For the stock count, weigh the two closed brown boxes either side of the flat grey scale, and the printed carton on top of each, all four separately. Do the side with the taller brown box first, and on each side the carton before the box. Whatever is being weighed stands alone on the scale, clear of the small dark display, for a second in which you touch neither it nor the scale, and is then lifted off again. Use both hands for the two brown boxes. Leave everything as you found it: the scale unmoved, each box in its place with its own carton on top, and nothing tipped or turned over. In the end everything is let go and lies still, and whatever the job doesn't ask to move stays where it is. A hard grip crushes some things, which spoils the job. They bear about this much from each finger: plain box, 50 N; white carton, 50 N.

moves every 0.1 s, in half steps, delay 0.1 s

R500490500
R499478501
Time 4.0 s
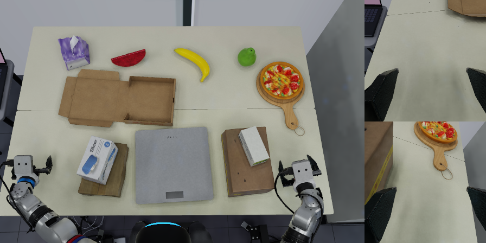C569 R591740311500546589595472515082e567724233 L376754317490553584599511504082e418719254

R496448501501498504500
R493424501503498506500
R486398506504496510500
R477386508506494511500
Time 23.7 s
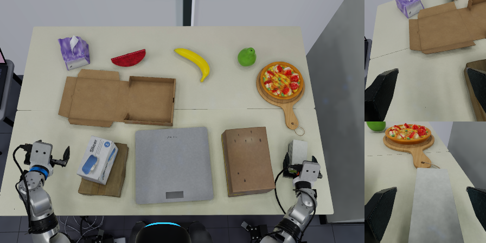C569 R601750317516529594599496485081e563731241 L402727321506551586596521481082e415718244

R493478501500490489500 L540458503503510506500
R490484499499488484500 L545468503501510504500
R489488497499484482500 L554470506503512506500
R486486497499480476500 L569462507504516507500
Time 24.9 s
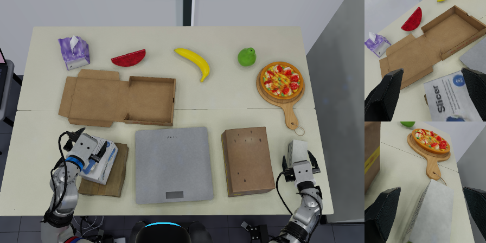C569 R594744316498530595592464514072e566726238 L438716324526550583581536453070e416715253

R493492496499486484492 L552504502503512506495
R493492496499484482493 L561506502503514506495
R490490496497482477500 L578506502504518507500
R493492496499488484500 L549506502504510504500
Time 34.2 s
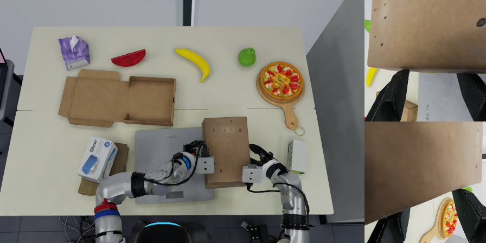C569 R551735316455557569499423564045e571715240 L516736317557563552506560420055e451709281

R425496504503488506500 L479482484503514492500
R415496505503488506500 L469484486501514490500
R395494508504486507500 L453484487503514492500
R424496503504488504500 L477486486503514492500
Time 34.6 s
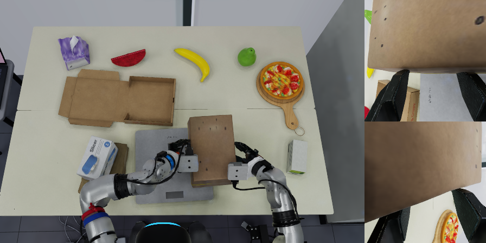C569 R540735318452557567499423564045e570717243 L505736318558563552506560420055e440708278

R424498503504488504500 L479486487503514492500
R417498504506488506500 L470488487501514490500
R401494505507486507500 L459486490503514492500
R411510504504486507500 L466502491503514492500
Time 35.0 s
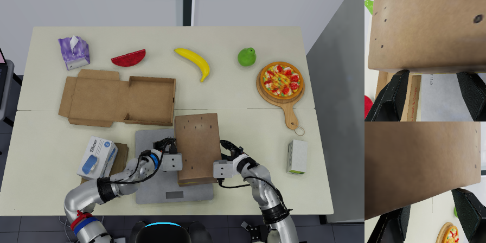C569 R529736319449556566499423564045e568719248 L494736319558563552507560420055e431707273

R421522503506488506500 L475516491503514492500
R442516498504488504500 L496510487503514492500
R460518497506490503500 L513514487503512492500
R470520496506490503500e484526499 L524522487501512493500
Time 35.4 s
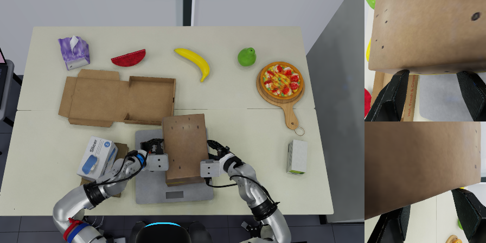C569 R520740320448556564499424565045e565723251 L486740320558563552506560420055e425708267

R470516496507490504500e484526499 L524518487501510493500
R477504497508490503500 L521508487501510493500
R484498496508490503500 L518504484503512492500
R493496496507490504500 L509502486501510493500
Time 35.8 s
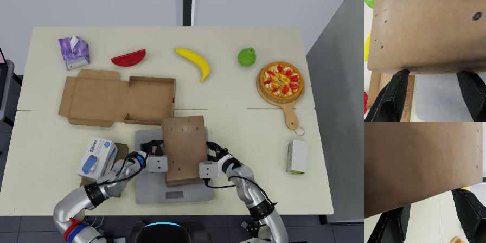C569 R520744320448556565498424564045e564725251 L485744320559562552506560420055e424710267

R500494497506490503500 L503500486500510494500
R504494499503494503500 L500500486497508494500e490510487
R506492500 L493502487497506494500e490510487
R504492501 L492500494
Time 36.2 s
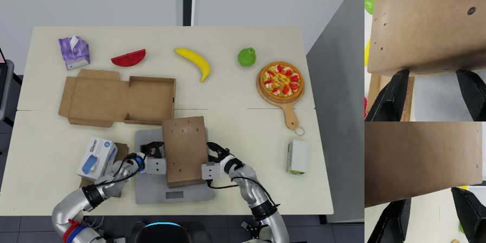C569 R521744320445554563497423563045e564725250 L486744318563560549504561421055e423711265

R511494503 L489498497
R511494503 L484502499
R511494503 L483504497
R506492503 L487504499
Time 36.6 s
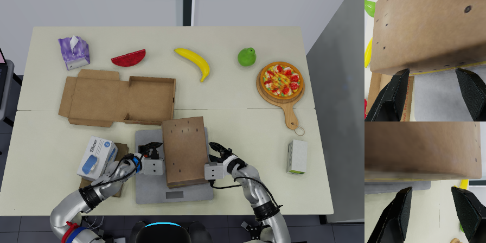C569 R523744320444554563497423563045e565724249 L484743318565559548503561421055e422711264

R501494501 L493504499
R499494501 L496504499
R497496503 L494506497
R497494503 L494506497
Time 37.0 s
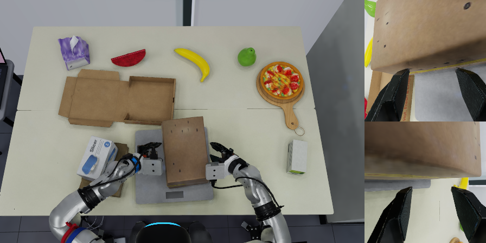C569 R523744320444554563497423563045e565724249 L484743318565559548503561421055e422711263

R497494503 L496504499
R497494503
R497496503
R499496501
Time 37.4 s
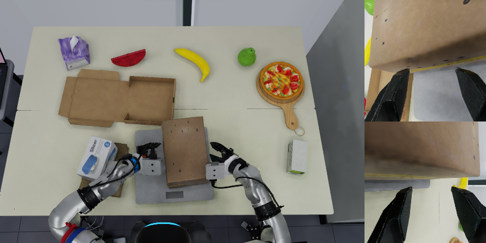C569 R523744320444553563497422563045e565724249 L483744317564559548504561421055e422711263

hold
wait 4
R494502500 L506500500
R487502499 L513500501
R476504499 L527500501
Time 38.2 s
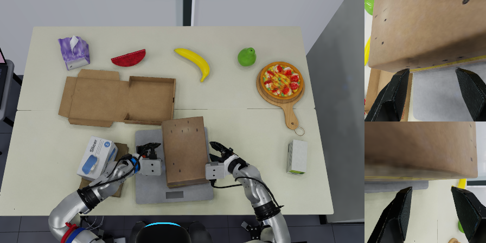C569 R523743320444553564497422562045e565725249 L483744317564560548504560420055e422711263

R466506497 L537496503
R467504499 L534496500
R466502494 L534496497
R470488493499494501500 L530480493
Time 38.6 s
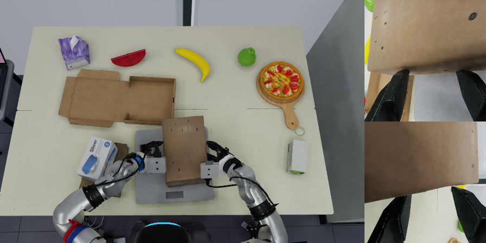C569 R520744321447553566498422562045e564726250 L485744319561561551506560420055e424712266

R473474490500492503500 L530464490501508499500
R487456487500490503500 L544446485501510496500
R503444486501492504500 L558434485503512494500
R528454483501494504500 L583446482504512493500
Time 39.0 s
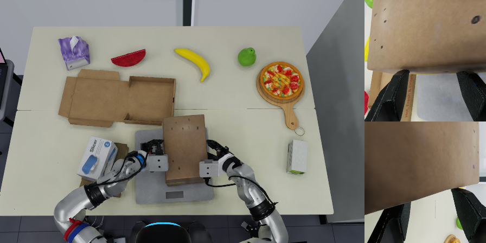C569 R521740321449555566498422563045e564724251 L487740319559563551506559420055e426710268

R545470480501494504500 L599462478504512493500
R541480482503492503500 L593474478504512493500
R540482483503492503500 L595476479506510494500
R545486483503492503500 L599480480506510494500
